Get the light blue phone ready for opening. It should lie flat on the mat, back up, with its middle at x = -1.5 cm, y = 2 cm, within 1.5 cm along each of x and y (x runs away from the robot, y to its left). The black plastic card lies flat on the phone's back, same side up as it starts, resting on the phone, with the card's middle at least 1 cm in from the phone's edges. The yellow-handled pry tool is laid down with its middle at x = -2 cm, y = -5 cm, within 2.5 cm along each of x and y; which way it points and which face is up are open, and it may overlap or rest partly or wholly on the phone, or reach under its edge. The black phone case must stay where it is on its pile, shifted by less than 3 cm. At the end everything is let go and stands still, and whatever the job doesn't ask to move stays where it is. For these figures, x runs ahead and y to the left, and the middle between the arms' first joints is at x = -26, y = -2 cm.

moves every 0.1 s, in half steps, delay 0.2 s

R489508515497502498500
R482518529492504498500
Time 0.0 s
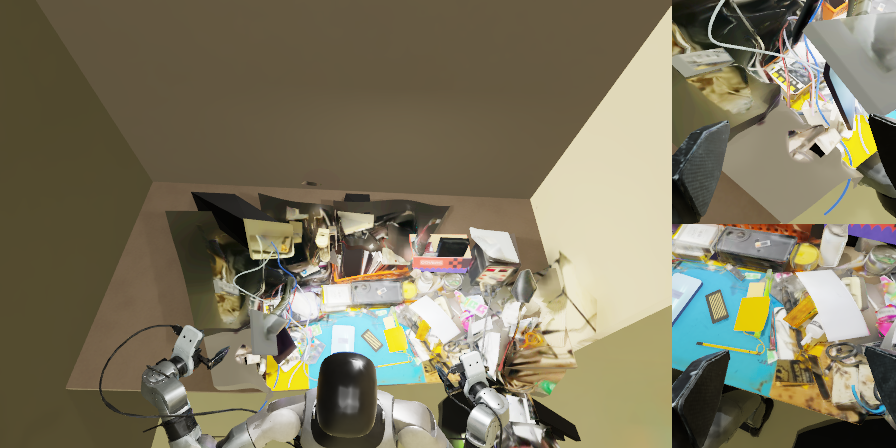C557 R578762312471560574594504533083e575753246 L422744320544559567586493450083e428731255

R462536555485506494500
R449550570479506493500
R439560576473508492500
R434572568465508492500
R416572556465504497500
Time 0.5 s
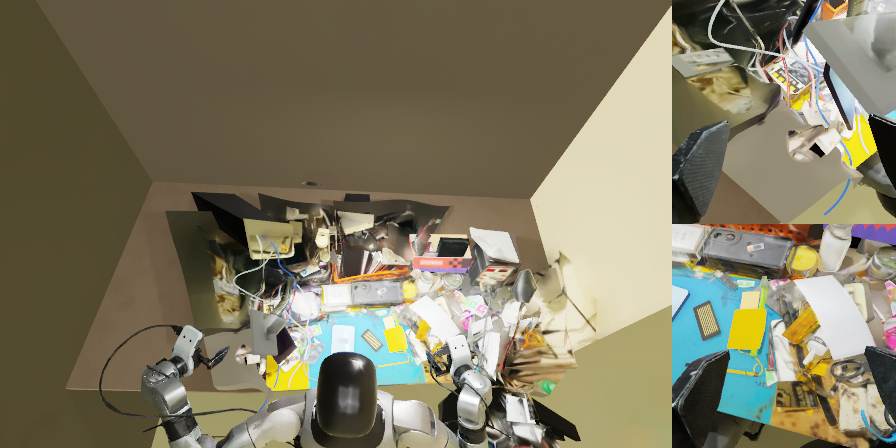C557 R573767324478565573596501528083e579756259 L422744320544559567586493450083e428731255

R405568555467506498500
R395570535470510499500e509472578
R393570523475514500500e504468575
R382570502483516502500
R380564492490522501500
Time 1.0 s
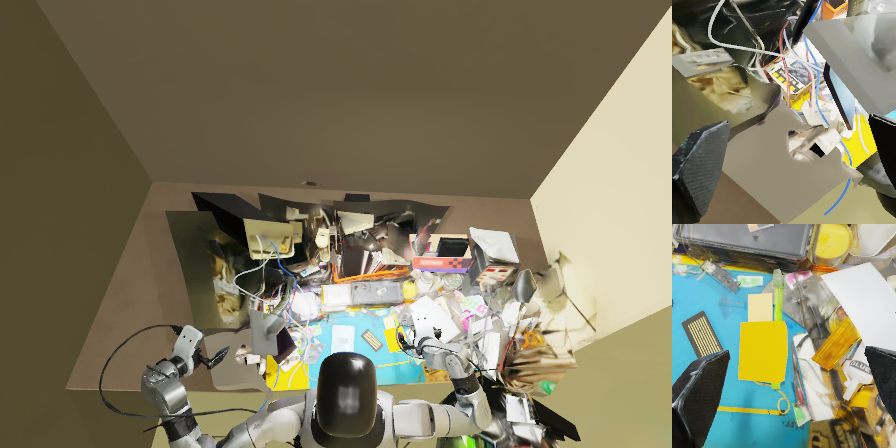C557 R555780338487579560598499522083e583753279 L422744320544559567586493450083e428731255

R373556477495520502500
R382544473500518496500
R388536471506516494500
R388534471506516494500
R399538475507514499500
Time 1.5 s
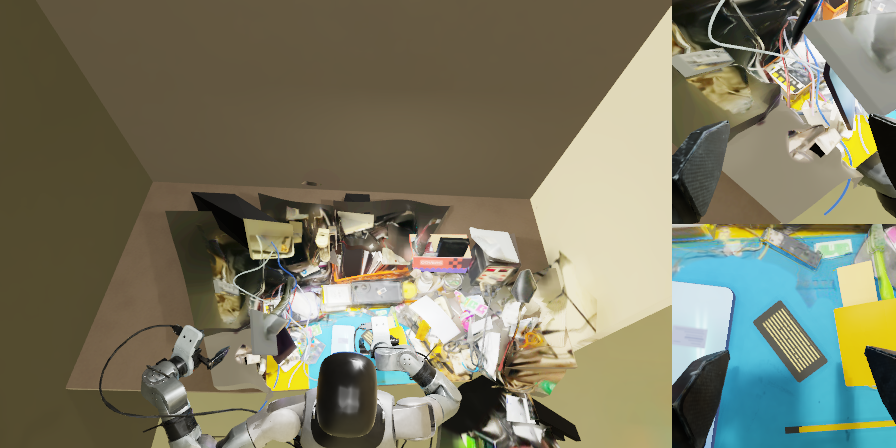C557 R528794334494584554600502507083e569764289 L422744320544559567586493450083e428731255

R439522486508508498500e422538468
R471504495507502499500e451526468 Le500500500
R501492507507500495500e485508487 Le500500500
R500486512508498498500
R492488507506498501500
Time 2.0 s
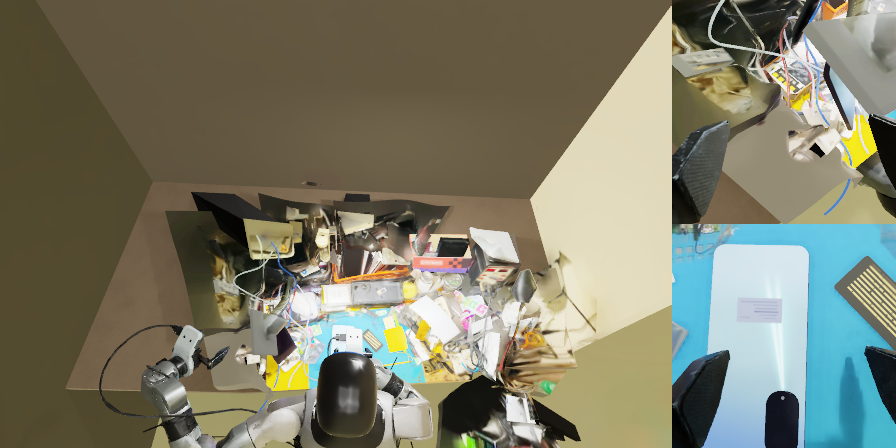C557 R513802329500584555600501499083e553774286 L422744320544559567586493450083e428731255

R489488503
R492490502
R492492502
R495496502
R496498500
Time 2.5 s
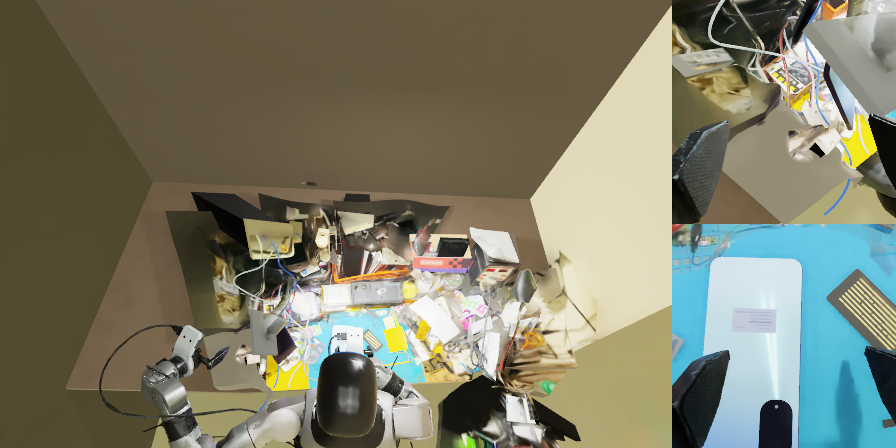C557 R513800330500582557600500499083e552774286 L422744320544559567586493450083e428731255

hold
hold
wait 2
R484500512503498499500
R467502523507498499500
R462506527507498499500
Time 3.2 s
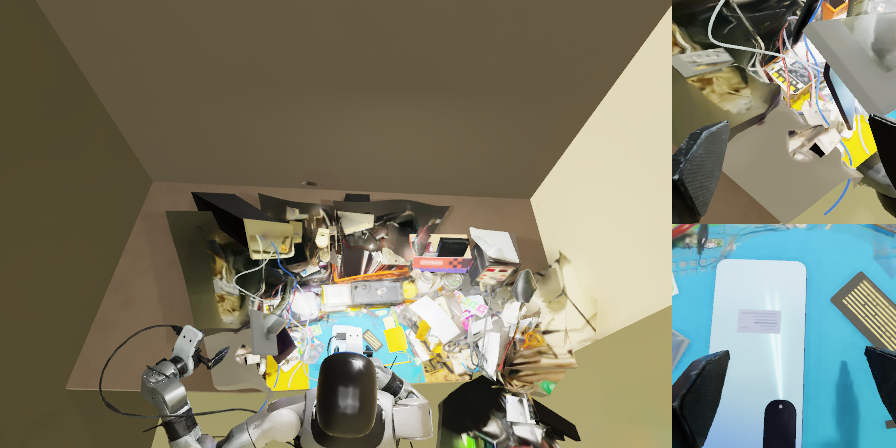C557 R512800331499581558600501500083e552774286 L422744320544559567586493450083e428731255

R467508523506500497500
R483506514e475502500
R493506505e485504494
R503506502
R503504502
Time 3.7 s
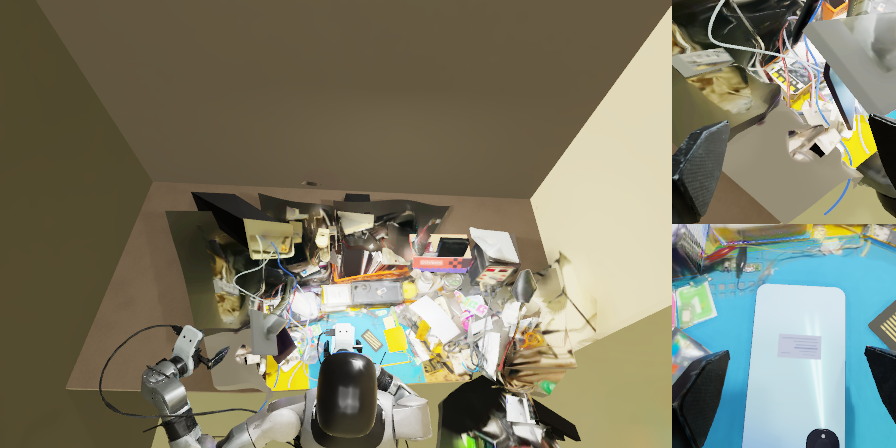C557 R505800335498578562600501502083e546773289 L422744320544559567586493450083e428731255

R502504501
hold
hold
hold
hold
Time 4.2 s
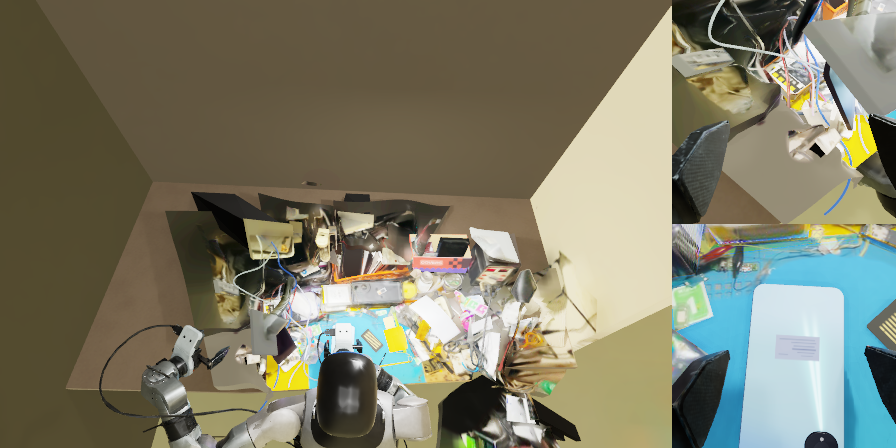C557 R505800335499578562600500501083e545774288 L422744320544559567586493450083e428731255

R501516498
R501530498
R503538499
R503538502
R502524501e494506485
R503514499e493504484
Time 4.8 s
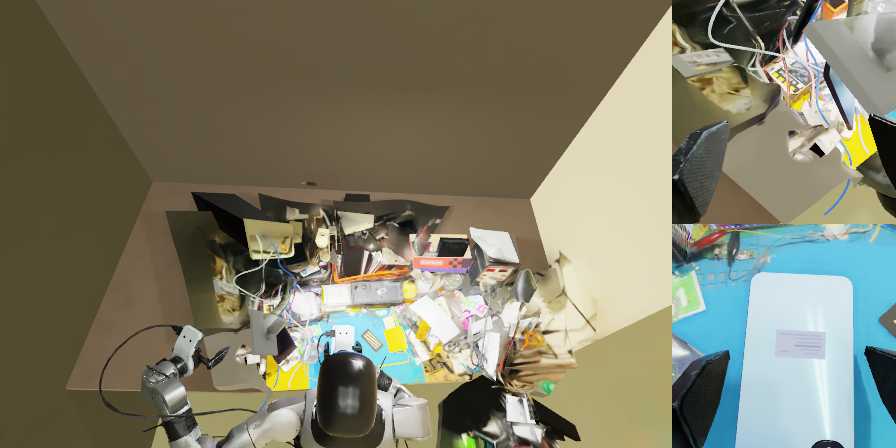C557 R505805335499579562600501501083e546774287 L422744320544559567586493450083e428731255

R504504500500500500481
R504504500498500499481
R501504498498500499489
R501504498498500499489
R501502498498500499489
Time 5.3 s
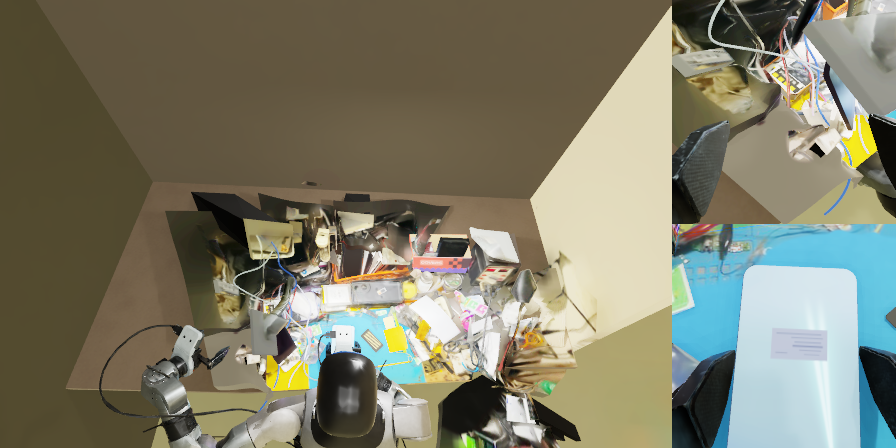C557 R506807336499578562600500501075e545775285 L422744320544559567586493450083e428731255

hold
R499504497
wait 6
R499492502
R497480505
R488480521500490500490
R478484536503482504490
R481500530501484503490
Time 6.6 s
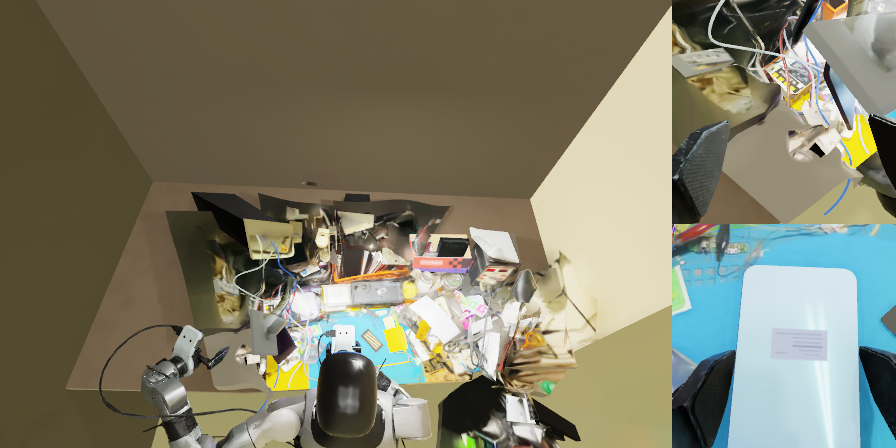C557 R506806336501579562600498501075e544774286 L422744320544559567586493450083e428731255

R490516517499492502490e493498505
R498516508e492502493
R499510506
R502504505503500499514
R501504503500502500509
